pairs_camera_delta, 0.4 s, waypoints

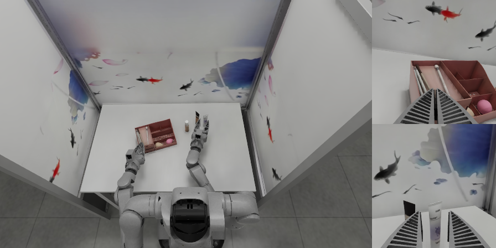R 123 -16 1465, 26 -73 63, 96 21 -16, 47. L -293 136 1399, 9 -57 81, 99 -7 -16, 1. Camera 1360, -3 -54 -84

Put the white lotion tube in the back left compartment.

R: position x=+16 y=-39 z=+33 rotation rx=+0.3 ry=+0.1 rz=+0.0 grip=-1 | L: position x=+1 y=+0 z=+0 rotation rx=+0.1 ry=+0.1 rz=+0.0 grip=+1
